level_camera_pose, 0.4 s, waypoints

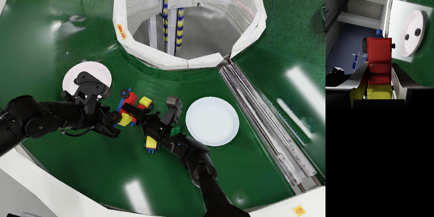R -109 597 283, -79 7 61, 19 97 12, 31. L -142 575 255, 41 81 41, -78 8 61, 37. Camera 748, -1 90 43, 100 1 0
R473649321421507561519597512031 L464644314541581541422508561037

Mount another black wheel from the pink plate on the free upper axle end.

R473650321421508561519597512000 L460635311540582542421508560037
